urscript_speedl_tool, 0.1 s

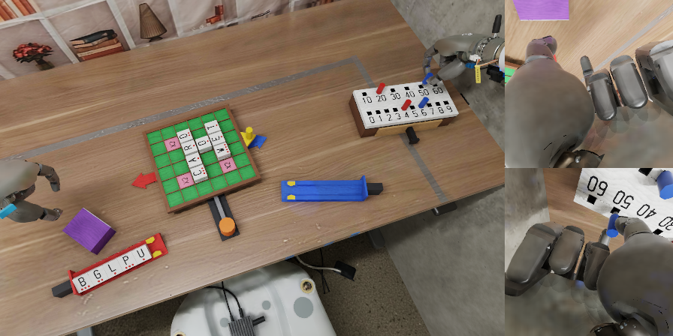R 449 685 594, 0 100 0, -10 0 -99, 12, tips -57 -152 227, -56 -172 228, -30 -138 133, -6 -138 135, 8 -150 123. L -387 633 237, 0 100 0, -33 0 94, 40, tips -67 140 221, -68 192 222, -35 150 122, -17 156 123, 5 158 114. Camera 783, 0 90 44, 100 0 0

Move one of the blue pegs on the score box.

speedl(in_tool([-0.005, 0.012, 0.017, 0.00, 0.00, 0.00]), a=5) # right
rq_move(229) # right
set_thumb([0.000, 0.000, 0.000]) # right
set_index([0.000, 0.000, 0.000]) # right
set_middle([0.000, 0.000, 0.000]) # right
set_ring([0.000, 0.000, 0.000]) # right
set_little([0.000, 0.000, 0.000]) # right
speedl(in_tool([0.000, 0.000, 0.000, 0.00, 0.00, 0.00]), a=5) # left
rq_move(141) # left
set_thumb([0.000, 0.000, 0.000]) # left
set_index([0.000, 0.000, 0.000]) # left
set_middle([0.000, 0.000, 0.000]) # left
set_ring([0.000, 0.000, 0.000]) # left
set_little([0.000, 0.000, 0.000]) # left
